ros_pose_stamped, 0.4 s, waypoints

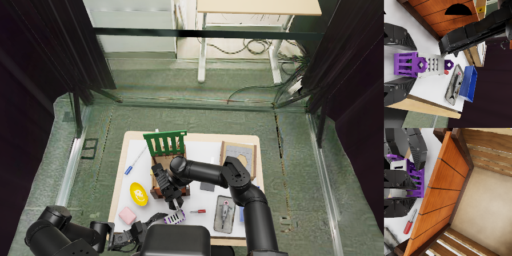R 279 40 82, -25 -14 -96, 50 -87 0, 15. L 212 78 34, 44 -76 -47, -87 -50 0, 55. Camera 65 -44 1292, 47 2 -88, 4 -100 0
right_pose: {position: {x: 0.2792, y: 0.0401, z: 0.0823}, orientation: {x: 0.955, y: 0.257, z: -0.142, w: 0.037}}
right_gripper: {position: 0.0154}
left_pose: {position: {x: 0.2122, y: 0.0784, z: 0.0344}, orientation: {x: 0.741, y: -0.429, z: 0.448, w: 0.257}}
left_gripper: {position: 0.0547}

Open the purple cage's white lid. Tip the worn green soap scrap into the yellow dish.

right_pose: {position: {x: 0.2790, y: 0.0403, z: 0.0824}, orientation: {x: 0.955, y: 0.258, z: -0.143, w: 0.037}}
right_gripper: {position: 0.0035}
left_pose: {position: {x: 0.2113, y: 0.0780, z: 0.0343}, orientation: {x: 0.740, y: -0.430, z: 0.445, w: 0.261}}
left_gripper: {position: 0.0444}
